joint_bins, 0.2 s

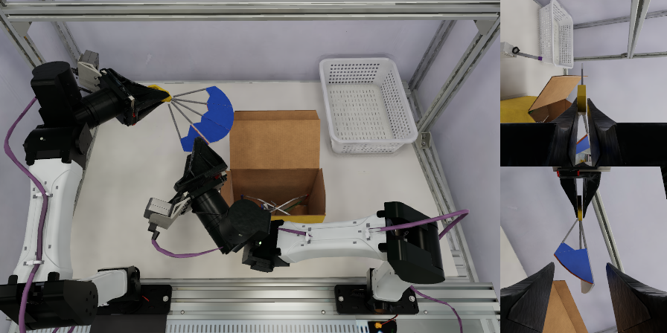R joints 82 95 65 50 44 -89, 206 115 385, 78 58 24, -3 -35 94, 62. L joints 4 68 80 -29 44 -64, 327 189 414, 74 -63 -23, 1 -33 94, 8. Camera -167 1 954, 51 1 -86, 0 -100 -1

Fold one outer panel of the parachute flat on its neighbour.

128 128 128 128 128 128 189 128 127 127 129 128 127 0
